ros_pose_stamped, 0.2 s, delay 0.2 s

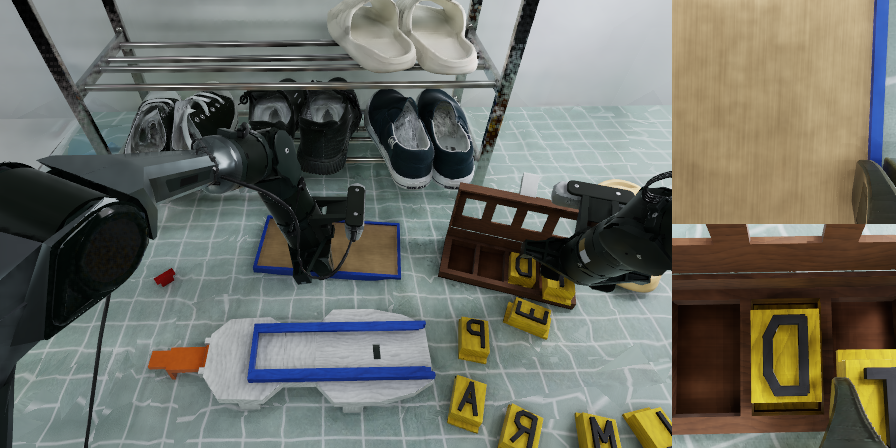R 355 -285 59, 44 -17 -88, -33 -94 2, 35. L 391 49 24, -2 -31 -95, -100 9 -1, 5. Camera 2 35 527, 69 0 -72, -1 -100 0
right_pose: {position: {x: 0.3546, y: -0.2851, z: 0.0589}, orientation: {x: 0.957, y: -0.161, z: 0.237, w: 0.049}}
right_gripper: {position: 0.0351}
left_pose: {position: {x: 0.3909, y: 0.0491, z: 0.0244}, orientation: {x: 0.665, y: -0.731, z: 0.109, w: 0.110}}
left_gripper: {position: 0.0049}

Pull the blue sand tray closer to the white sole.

right_pose: {position: {x: 0.3561, y: -0.2871, z: 0.0724}, orientation: {x: 0.953, y: -0.166, z: 0.248, w: 0.050}}
right_gripper: {position: 0.0000}
left_pose: {position: {x: 0.3750, y: 0.0582, z: 0.0235}, orientation: {x: 0.663, y: -0.733, z: 0.112, w: 0.107}}
left_gripper: {position: 0.0000}
